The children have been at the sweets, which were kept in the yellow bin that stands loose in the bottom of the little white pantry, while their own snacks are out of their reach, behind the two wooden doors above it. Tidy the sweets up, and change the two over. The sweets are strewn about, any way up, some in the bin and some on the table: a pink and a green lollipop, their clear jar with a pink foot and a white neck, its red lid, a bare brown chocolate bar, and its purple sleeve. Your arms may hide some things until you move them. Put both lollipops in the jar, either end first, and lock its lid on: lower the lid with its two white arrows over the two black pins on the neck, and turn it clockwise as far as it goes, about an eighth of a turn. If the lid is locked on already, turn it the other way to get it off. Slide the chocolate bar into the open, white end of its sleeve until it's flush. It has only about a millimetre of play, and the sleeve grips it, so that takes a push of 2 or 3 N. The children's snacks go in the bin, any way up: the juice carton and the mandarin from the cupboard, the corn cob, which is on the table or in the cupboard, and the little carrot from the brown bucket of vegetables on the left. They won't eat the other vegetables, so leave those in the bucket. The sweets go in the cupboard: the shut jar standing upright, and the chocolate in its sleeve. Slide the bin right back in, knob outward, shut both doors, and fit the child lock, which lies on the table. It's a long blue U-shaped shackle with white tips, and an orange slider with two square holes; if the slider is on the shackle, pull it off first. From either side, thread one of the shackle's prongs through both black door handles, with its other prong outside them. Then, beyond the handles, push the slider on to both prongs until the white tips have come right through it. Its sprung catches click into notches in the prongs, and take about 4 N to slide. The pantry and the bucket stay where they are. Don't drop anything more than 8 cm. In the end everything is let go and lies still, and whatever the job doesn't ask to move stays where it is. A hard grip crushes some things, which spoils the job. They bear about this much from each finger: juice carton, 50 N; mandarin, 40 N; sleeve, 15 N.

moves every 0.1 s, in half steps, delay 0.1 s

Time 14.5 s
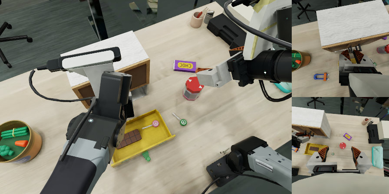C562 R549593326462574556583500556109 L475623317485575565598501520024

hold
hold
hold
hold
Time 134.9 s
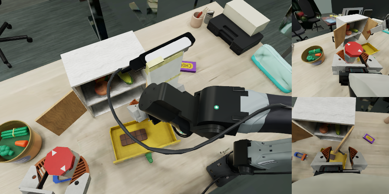C562 R504620314461572558584501555082 L449620269510533594599501489063

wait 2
R504500501499498498500
R511502500499494498500
R528502507499488498500
R547502513499482498500
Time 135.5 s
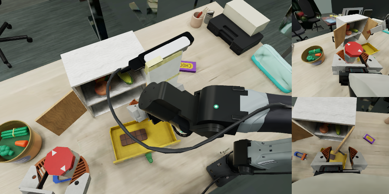C562 R505619316459572557582502557082 L449620269510533594599501489063

R568508511499474496500
R574518505499466492500
R567522503501456491500
R556522503502446493500
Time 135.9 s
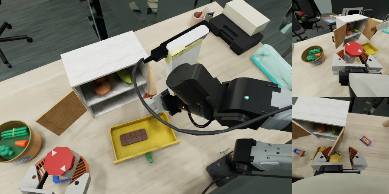C562 R515617321454571553577502564082 L449620269510533594599501489063

R544522505502438495500
R534522505503430497500
R525522510503428497500
R520522514502426499500
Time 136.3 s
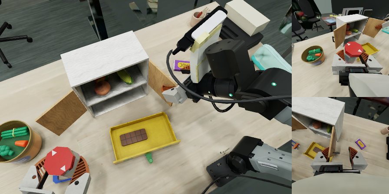C562 R526617330445570546563499577082 L449620269510533594599501489063

R512522521500430500500
R504502535504434505500
R496486542507448508500
R496484546507460508500
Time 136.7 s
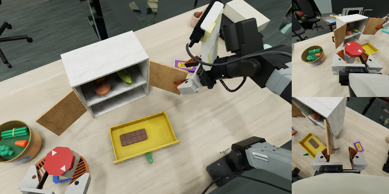C562 R532622339439574528543501590082 L449620269510533594599501489063

R495486538505474507500
R497490533503484508500
R500494511500488506500
R504496494496490506500
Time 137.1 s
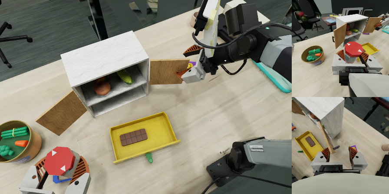C562 R532621347437573524535499594082 L449620269510533594599501489063

R520498474496492506500
R533496462498494505500
R547500455501502502500
R552502451504510499500
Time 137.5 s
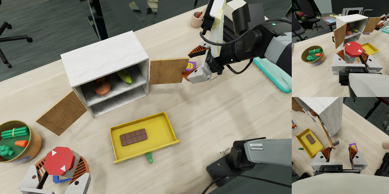C562 R539621345438575524536500593082 L449620269510533594599501489063

R541512436506524494500
R527526428505538490500
R508530418505546492491
R495534410503550497491
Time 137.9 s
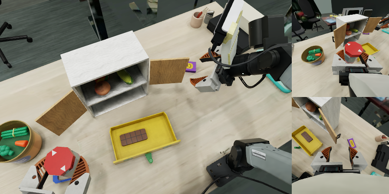C562 R543619336445573540547487587079 L449620269510533594599501489063

R486538420502550506490
R484538440503550509495
R475536467502548516493
R470532488502546518494
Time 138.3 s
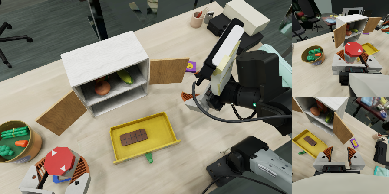C562 R534619322446565554557481580068 L449620269510533594599501489063

R450524503503546520492
R433524509505544519494
R414534510504542516492
R409544508504542511494
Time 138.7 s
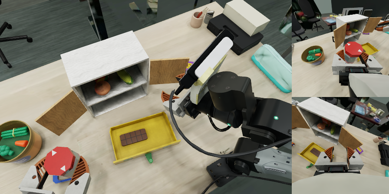C562 R516616321443552563567485573058 L449620269510533594599501489063

R410550509505536502493
R407544515508532499495
R418518532510524503500
R427512539507516502500
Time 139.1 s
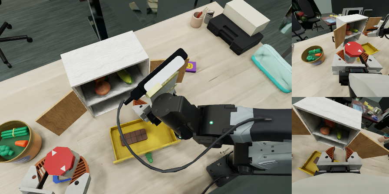C562 R496626322451552570574482565051 L449620269510533594599501489063

R457514545504512499500
R472516546501508496500
R492514543501506496500
R496512531499504496500
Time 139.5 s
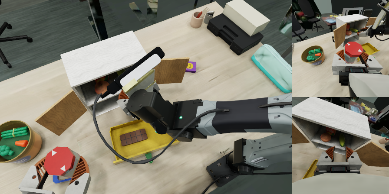C562 R489628329455551573577481561051 L449620269510533594599501489063

R498510513
R499506504
R501504502
R503504501
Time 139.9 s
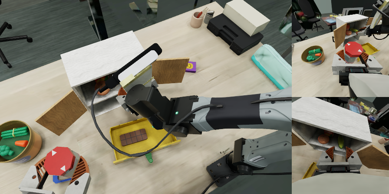C562 R489629330456552573577480561051 L449620269510533594599501489063

R503504501
R503506501
R503504501
R503504501
R502504499
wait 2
R491502505500498500500
R483500511501494502500
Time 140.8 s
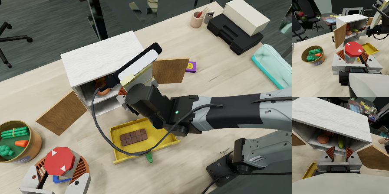C562 R489629331456552573577480561051 L449620269510533594599501489063

R472502529503492501500
R464500543503490501500
R465506549502492499500
R468510546500492500500
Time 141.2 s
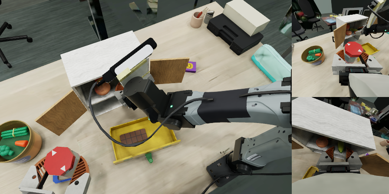C562 R485631338454552572576480562051 L449620269510533594599501489063

R474508533
R481504524500496500500
R486498514
R490496512
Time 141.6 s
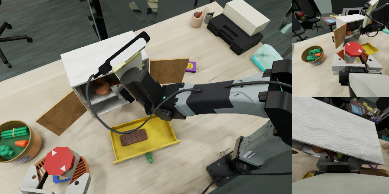C562 R482632343454553571574480564051 L449620269510533594599501489063

R494496506
R495496504
R497496503501502502462
R497496503501502502462
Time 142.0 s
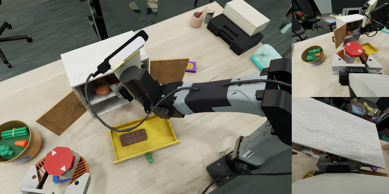C562 R481633343453553571574479564034 L449620269510533594599501489063

R497496503501502502480
R499498503501500502480
R499496503501500502481
hold
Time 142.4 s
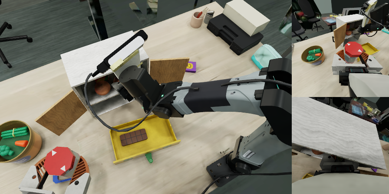C562 R481632343453552571574480564033 L449620269510533594599501489063

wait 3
R503496497500502500490
R505496496
R513490484499502498490
R522484473499504498490
R539478454500506500490
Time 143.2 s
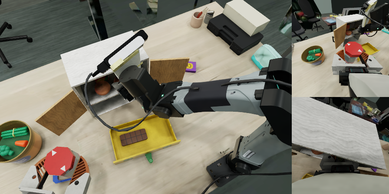C562 R482633343455554571574479564033 L449620269510533594599501489063

R549476435501508504490
R562484420501508502490
R574498416500510500490
R585508418497516497490
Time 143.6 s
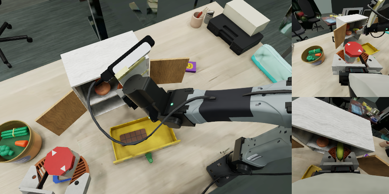C562 R488629331455554571574478563033 L449620269510533594599501489063

R593512422495520498490
R602506429493534498490
R608502435491544499490
R606490440492554507490
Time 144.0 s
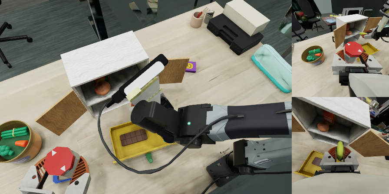C562 R504634317470564571575471559033 L449620269510533594599501489063

R590466448494560519490
R561448452499558532490
R544452452501556538490
R521484458502544535490
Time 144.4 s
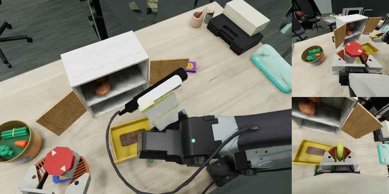C562 R518630306490568572586469541033 L449620269510533594599501489063

R502514465502532533490
R497534480503518525490
R498544490505508513490
R513544500507504502490
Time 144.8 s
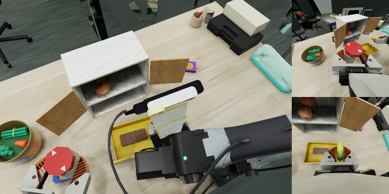C562 R515633301487568572594485531033 L449620269510533594599501489063

R529542504509502488490
R530524506507500491490
R523514504508500493490
R521508505507500495490
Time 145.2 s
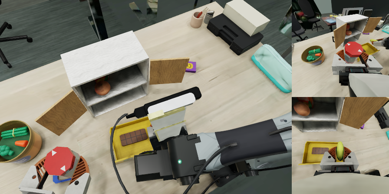C562 R516638301490568572594482530033 L449620269510533594599501489063

R518506504507500495490
R520506503507500495490
R518506504507500495490
R517504505507500495490
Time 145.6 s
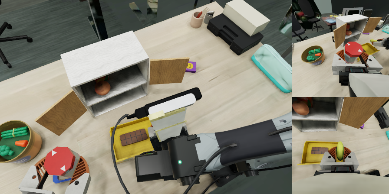C562 R518639301490568573594481530033 L449620269510533594599501489063

R510500505506500498490
R505498502
R503498501
hold
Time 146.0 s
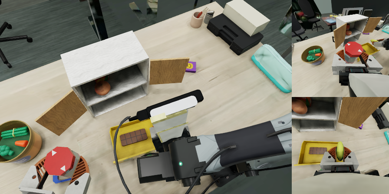C562 R518639301491566574594480529033 L449620269510533594599501489063

hold
hold
R496506499499498503506
R491512499
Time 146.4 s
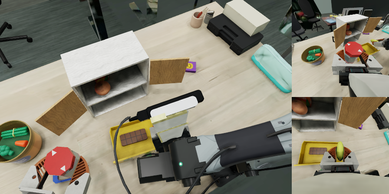C562 R518639301490566575594481529033 L449620269510533594599501489063

R491524499499498503500
R490532497499496503500
R499542498501496496500
R504544499501496491500
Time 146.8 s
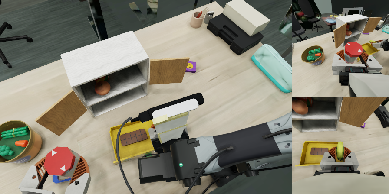C562 R517644301488566574594484530033 L449620269510533594599501489063

R504534501501496491500
R504526501501496491500
R504516499501496491500
R502512499501496491500
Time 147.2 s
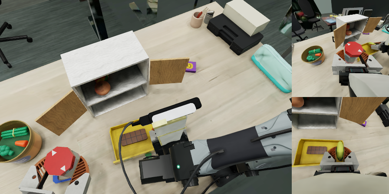C562 R518648301489566574594482530033 L449620269510533594599501489063

R500508500500498494500
R500506500
R500506500501498496524
R500506500501498496524
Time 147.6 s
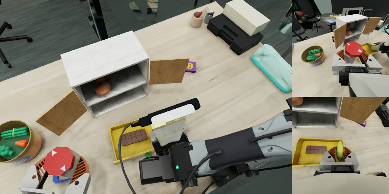C562 R518648301489566575593481530049 L449620269510533594599501489063

R500504500501498496513
hold
hold
hold
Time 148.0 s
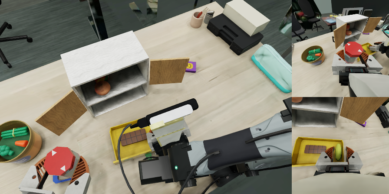C562 R519649301490566575593479531056 L449620269510533594599501489063

R504492501499500498500
R511482502500500494500
R504458501501498496500
R491434499498496501500
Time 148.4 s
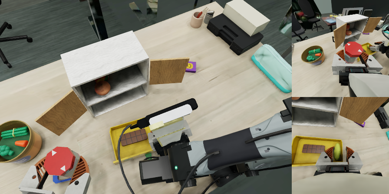C562 R522647301495566575590471532056 L449620269510533594599501489063

R444414499495488517500
R411408501493480528500
R379416512495466532508
R358422524495456532508
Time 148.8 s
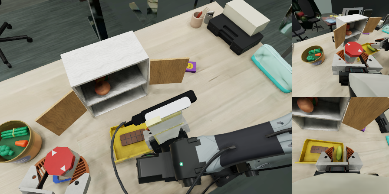C562 R510637302478565573591486539059 L449620269510533594599501489063

R357430533503446525510
R362436535507438519507
R381454537513438512509
R400478536516438503506
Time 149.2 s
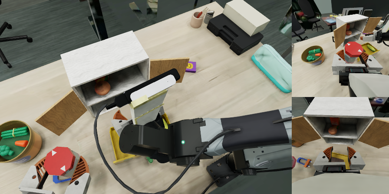C562 R483624312445550566579508560073 L449620269510533594599501489063

R425516534512450491506
R435542532507460485500
R449546529499474485500
R455532529497484491500
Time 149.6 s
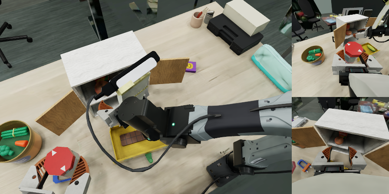C562 R476630319440551561571500571077 L449620269510533594599501489063

R458502524496490499500
R458478520498494507500
R464470511497494510500
R472472504497494510500
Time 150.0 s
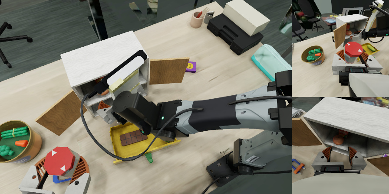C562 R473634322441554560570497572077 L449620269510533594599501489063

R475474503497494510500
R477476502497496510500
R478476504497496510500
R478474504497496510500
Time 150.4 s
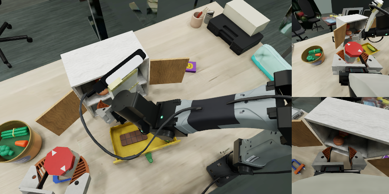C562 R473633322440554559569498572077 L449620269510533594599501489063

R482478502498496507500
R487488500
R495496498
hold
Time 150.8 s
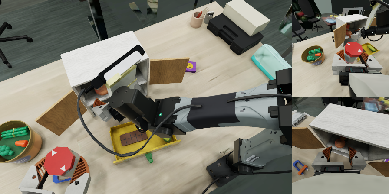C562 R470631323438553558568501573077 L449620269510533594599501489063

hold
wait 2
R492500507
R485500512
R477504523
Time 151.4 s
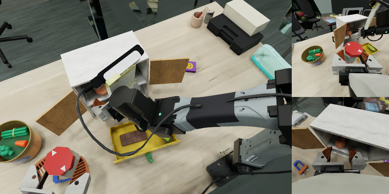C562 R469631324438553558568501573077 L449620269510533594599501489063

R470506530
R472506527
R478506521
R485504512
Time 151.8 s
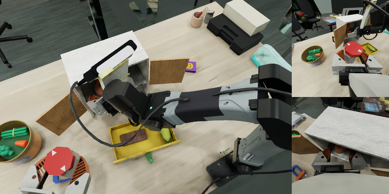C562 R465632328438553558569501573077 L449620269510533594599501489063

R490502508
R495502504
hold
R498502501500500500495
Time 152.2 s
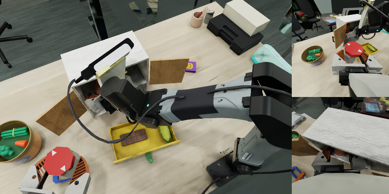C562 R464632329438553558568501573077 L449620269510533594599501489063

R498502501500500500495
R500502500500500500492
R500502500500500500492
R500500500500500500492
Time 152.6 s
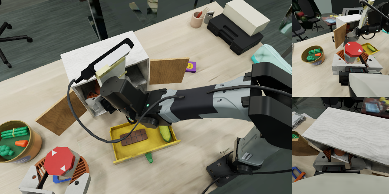C562 R463632329438553558568501573067 L449620269510533594599501489063

R500502500500500500492
R500502500500500500492
R500502500500500500495
hold
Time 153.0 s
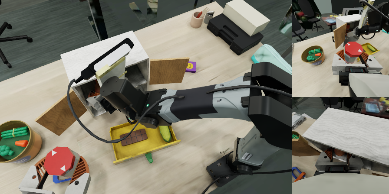C562 R463632329438553558568501573057 L449620269510533594599501489063

hold
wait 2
R502502499499500498495
R502502499499500498495
hold
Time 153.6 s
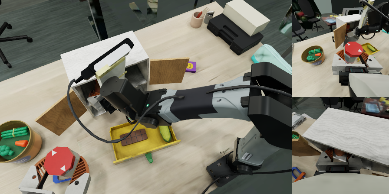C562 R463632329438553558568501573053 L449620269510533594599501489063

hold
hold
hold
R500498500500500500495
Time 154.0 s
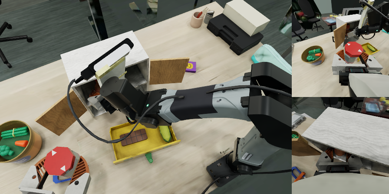C562 R464632329438553558568501573053 L449620269510533594599501489063

R500498500500500500495
R500498500500500500492
R500498500500500500492
R500498500501500502492
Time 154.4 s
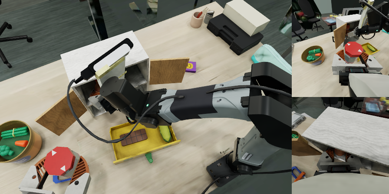C562 R463632329438553557568501573047 L449620269510533594599501489063

R500498500501500502492
R500498500500500500495
R500498500500500500495
R500498500501500502506
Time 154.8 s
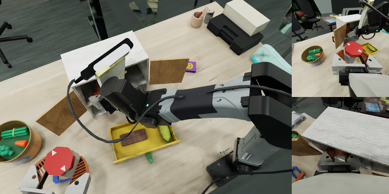C562 R463632329438553557568501573046 L449620269510533594599501489063

hold
hold
hold
R504498499
R508496497499500498500
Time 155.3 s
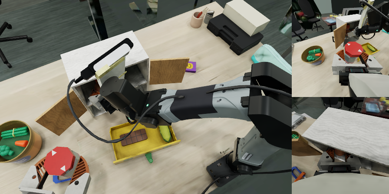C562 R463632329438553558568501573046 L449620269510533594599501489063

R519490487499502498500
R528484477
R547484455499502496500
R562486437501502496500
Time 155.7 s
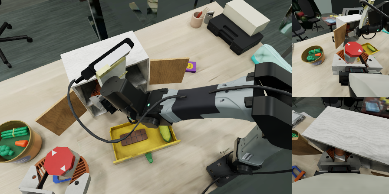C562 R466632328439555557568499573046 L449620269510533594599501489063

R574496416496488484500
R582510410494476472500
R599518411487454454500
R604522407480432439500
